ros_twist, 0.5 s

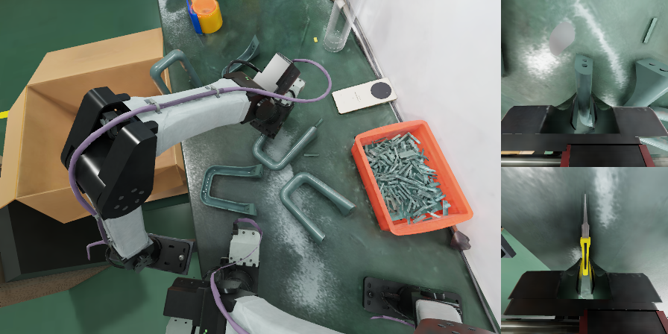R -34 60 15, 17 0 -99, 7 -100 1, 14. L 373 55 17, 34 -20 -92, -48 -88 1, 23. Camera 86 14 610, 27 13 -95, 17 -98 -8

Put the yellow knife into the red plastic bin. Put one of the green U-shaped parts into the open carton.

right_twist: {linear: {x: 0.000, y: 0.002, z: 0.109}, angular: {x: 0.01, y: 0.00, z: 0.00}}
right_gripper: {position: 0.000}
left_twist: {linear: {x: 0.001, y: -0.001, z: 0.105}, angular: {x: 0.00, y: 0.00, z: 0.00}}
left_gripper: {position: 0.000}
